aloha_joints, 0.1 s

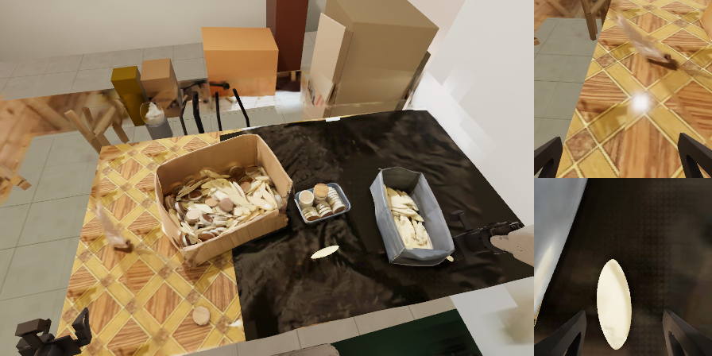R joints -31 -78 85 76 -80 -20 8, 368 -627 32, 25 6 -97, 14 -99 -2, 60. L joints -34 13 28 -98 17 9 20, 355 536 112, 88 9 -47, 9 -100 -1, 89. Torso joints -276. Base. Head -11 55. Camera 168 47 887, 56 -11 -82, -18 -98 1
[-0.597, 0.235, 0.487, -1.702, 0.292, 0.152, 0.349, 0.99, -0.538, -1.363, 1.491, 1.325, -1.401, -0.346, 0.144, 0.66, -0.276, 0.000, 0.000, 0.000, -0.187, 0.952]

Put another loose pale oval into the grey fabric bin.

[-0.597, 0.235, 0.487, -1.702, 0.292, 0.152, 0.349, 0.99, -0.535, -1.355, 1.493, 1.321, -1.401, -0.346, 0.141, 0.68, -0.276, 0.000, 0.000, 0.000, -0.187, 0.952]
